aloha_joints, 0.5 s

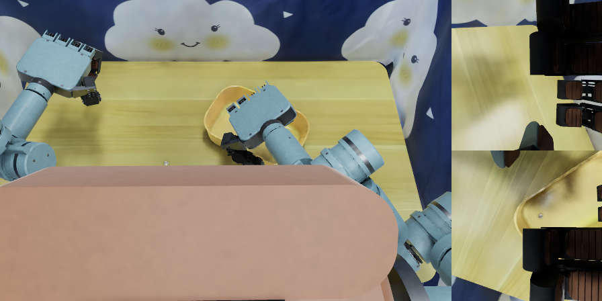R joints 137 -94 -129 -101 0 82 2, 375 -95 140, -24 -40 -89, -97 7 23, 107, tips -75 -54 120, -107 -175 113, -83 -188 109, -14 -81 61, 5 -92 51. L joints -31 106 -117 120 -13 -88 31, 508 274 167, 2 15 -99, 100 9 4, 21, tips -72 82 101, -70 109 105, -48 122 106, -12 82 60, 8 91 52. Camera 8 -14 846, 44 -2 -90, -1 -100 1
[-0.546, 1.847, -2.042, 2.102, -0.231, -1.529, 0.534, 0.14, -0.072, 0.082, 0.101, -0.070, 0.109, 0.105, -0.048, 0.122, 0.106, -0.012, 0.082, 0.060, 0.008, 0.091, 0.052, 2.384, -1.645, -2.260, -1.766, -0.008, 1.433, 0.042, 0.74, -0.075, -0.054, 0.120, -0.107, -0.175, 0.113, -0.083, -0.188, 0.109, -0.014, -0.081, 0.061, 0.005, -0.092, 0.051]

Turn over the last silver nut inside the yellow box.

[-0.546, 1.847, -2.042, 2.102, -0.231, -1.529, 0.534, 0.15, -0.072, 0.082, 0.100, -0.070, 0.109, 0.105, -0.048, 0.122, 0.106, -0.012, 0.082, 0.060, 0.008, 0.091, 0.052, 2.371, -1.658, -2.239, -1.806, -0.072, 1.569, 0.037, 0.81, -0.075, -0.053, 0.120, -0.110, -0.180, 0.110, -0.086, -0.193, 0.106, -0.014, -0.081, 0.062, 0.005, -0.092, 0.052]
